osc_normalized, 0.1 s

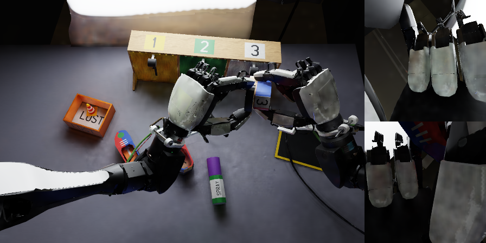R 475 -104 207, 7 100 -7, -63 -1 -77, 42, tips 39 105 69, 43 38 74, 22 73 5, 37 71 -9, 48 71 -25. L 440 -68 236, -16 -98 15, 63 2 78, 42, tips 44 -105 71, 44 -37 75, 22 -72 11, 34 -72 -3, 47 -70 -18. Camera 173 51 726, 40 1 -92, 2 -100 0

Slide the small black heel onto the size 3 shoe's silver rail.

[0.000, 0.000, 0.000, 0.000, 0.000, 0.000, 0.48, 0.000, 0.000, 0.000, 0.000, 0.000, 0.000, 0.000, 0.000, 0.000, 0.000, 0.000, 0.000, 0.000, 0.000, 0.000, 0.011, -0.006, -0.015, 0.000, 0.000, 0.000, 0.49, 0.000, 0.000, 0.000, 0.000, 0.000, 0.000, 0.000, 0.000, 0.000, 0.000, 0.000, 0.000, 0.000, 0.000, 0.000]
